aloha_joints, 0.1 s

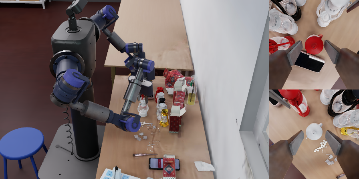R joints 145 -98 -126 -87 33 120 6, 331 29 117, 10 17 -98, 88 -47 0, 50. L joints 49 81 -37 -117 -42 115 -27, 333 134 106, 10 -18 -98, -88 -48 0, 51. Camera 448 -1558 1290, -9 82 -56, 99 11 0
[0.847, 1.419, -0.648, -2.036, -0.731, 2.009, -0.477, 0.56, 2.526, -1.704, -2.192, -1.522, 0.579, 2.088, 0.102, 0.56]

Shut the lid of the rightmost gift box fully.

[0.840, 1.464, -0.691, -2.038, -0.724, 2.068, -0.470, 0.56, 2.573, -1.713, -2.144, -1.534, 0.577, 2.153, 0.152, 0.54]
